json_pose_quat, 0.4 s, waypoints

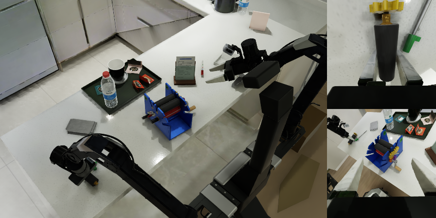R 324 -148 271, 68 61 -41, 55 -79 -27, 98. L 436 452 24, 22 -18 -96, 14 -97 22, 36. Camera -235 649 1148, 48 -45 -75, -69 -73 0
{"right": {"position": [0.324, -0.148, 0.271], "rotation": [0.270, -0.819, -0.181, -0.473], "gripper": 0.098}, "left": {"position": [0.436, 0.452, 0.024], "rotation": [0.101, 0.986, 0.081, 0.105], "gripper": 0.036}}

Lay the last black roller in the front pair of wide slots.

{"right": {"position": [0.324, -0.147, 0.271], "rotation": [0.271, -0.819, -0.181, -0.472], "gripper": 0.099}, "left": {"position": [0.429, 0.424, 0.082], "rotation": [0.076, 0.988, 0.028, 0.129], "gripper": 0.022}}
